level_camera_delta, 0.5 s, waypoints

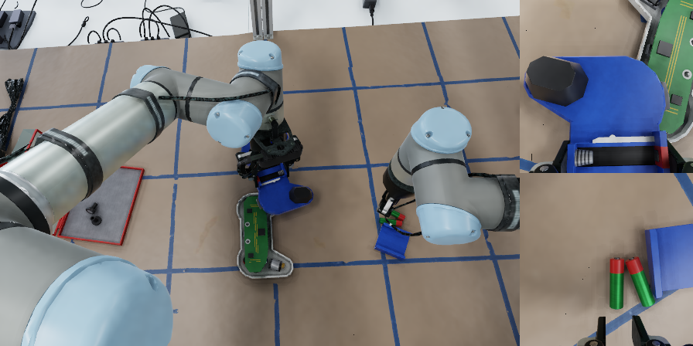R 242 777 277, 0 100 0, -54 0 -84, 25. L -18 762 333, 3 95 -32, -94 -8 -34, 74. Camera 823, -5 91 42, 100 6 0

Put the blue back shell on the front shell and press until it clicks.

R501500499501500500499 L490500395490536488460
